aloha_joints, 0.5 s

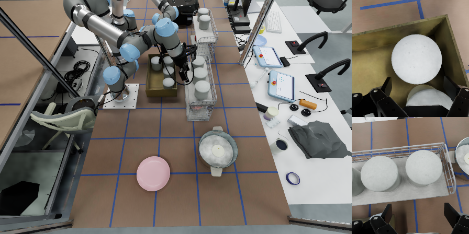R joints 56 -104 112 -118 -78 -27, 498 -484 337, 37 -3 -93, -8 -100 0, 87. L joints -126 -112 -100 -77 81 156, 300 -60 96, -37 7 -93, 19 98 0, 87. Camera 427 -1134 1008, 0 49 -87, 100 -1 -1
[-2.196, -1.951, -1.751, -1.349, 1.420, 2.721, 0.99, 0.979, -1.811, 1.946, -2.059, -1.366, -0.479, 0.99]

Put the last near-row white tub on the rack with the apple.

[-2.203, -1.970, -1.792, -1.292, 1.416, 2.714, 1.00, 0.979, -1.811, 1.946, -2.059, -1.366, -0.479, 1.00]
